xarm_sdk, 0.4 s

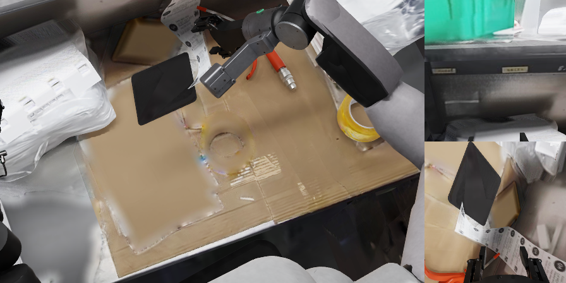R 558 -208 142, 55 37 -75, 69 30 65, 51. L 573 230 261, 96 -12 -27, -13 -99 -2, 70. Camera 102 23 1052, 27 -15 -95, -47 -88 0
right.set_servo_cartesian([557.6, -208.4, 142.3, 139.1, -5.3, 118.0])
right.set_gripper_position(612)
left.set_servo_cartesian([572.8, 229.6, 261.4, -175.2, -74.2, -12.0])
left.set_gripper_position(850)

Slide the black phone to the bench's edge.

right.set_servo_cartesian([575.4, -182.8, 121.2, 146.2, 6.6, 129.3])
right.set_gripper_position(594)
